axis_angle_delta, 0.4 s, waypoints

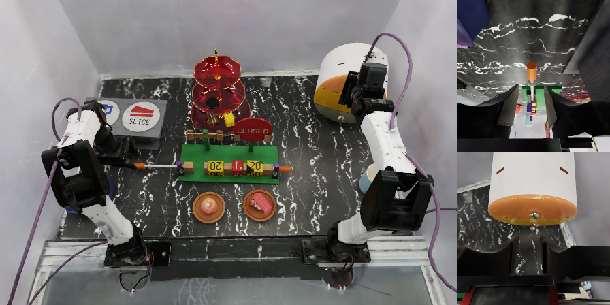R 427 -384 228, 81 -27 -52, -32 -95 1, 40. L 297 345 81, 0 -10 -99, 100 -4 0, 45. Camera -189 3 940, 51 1 -86, -1 -100 -2

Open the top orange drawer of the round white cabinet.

right position: 1.5 -1.0 -1.6; rotation: 0.29 0.96 0.00 9.6; gripper: 4.0
left position: -0.3 -0.1 0.0; rotation: -0.30 0.95 0.01 0.6; gripper: 4.4
